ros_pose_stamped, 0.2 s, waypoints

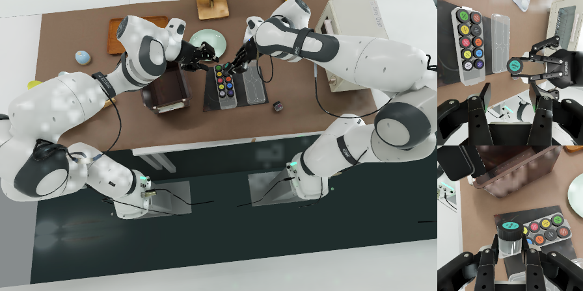R 365 -94 197, -6 61 -79, 94 -23 -24, 33. L 355 -13 258, 5 -71 -71, 6 -70 71, 57. Camera -209 7 1086, 28 -2 -96, -10 -99 -1
right_pose: {position: {x: 0.3653, y: -0.0945, z: 0.1968}, orientation: {x: -0.766, y: -0.556, z: -0.163, w: 0.278}}
right_gripper: {position: 0.0327}
left_pose: {position: {x: 0.3550, y: -0.0134, z: 0.2580}, orientation: {x: 0.923, y: 0.037, z: 0.014, w: 0.384}}
left_gripper: {position: 0.0566}

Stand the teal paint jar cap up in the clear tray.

right_pose: {position: {x: 0.3627, y: -0.0683, z: 0.2128}, orientation: {x: -0.691, y: -0.633, z: -0.215, w: 0.275}}
right_gripper: {position: 0.0000}
left_pose: {position: {x: 0.3552, y: -0.0136, z: 0.2580}, orientation: {x: 0.922, y: 0.037, z: 0.014, w: 0.384}}
left_gripper: {position: 0.0568}
